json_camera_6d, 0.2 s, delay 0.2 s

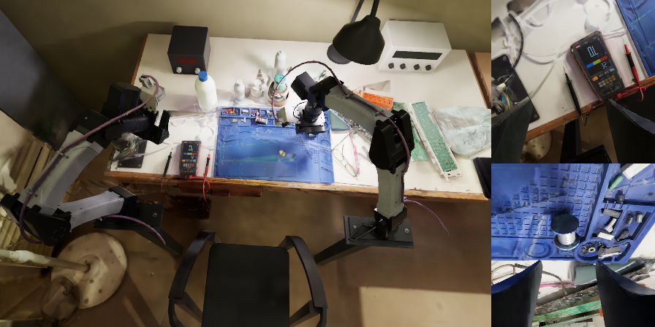R 252 -138 1068, -4 32 95, -10 -94 31, 55. L -279 -109 900, 31 -22 92, 88 44 -19, 75. Camera 984, 1 -42 -91
{"right": {"position": [0.252, -0.138, 1.068], "rotation": [-0.994, 0.084, -0.069, -0.102, -0.944, 0.314], "gripper": 0.055}, "left": {"position": [-0.279, -0.109, 0.900], "rotation": [0.362, -0.872, -0.329, 0.878, 0.437, -0.193], "gripper": 0.075}}

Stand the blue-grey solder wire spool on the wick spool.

{"right": {"position": [0.252, -0.131, 1.066], "rotation": [-0.992, 0.114, -0.062, -0.128, -0.944, 0.305], "gripper": 0.054}, "left": {"position": [-0.279, -0.109, 0.899], "rotation": [0.362, -0.872, -0.330, 0.878, 0.438, -0.193], "gripper": 0.075}}
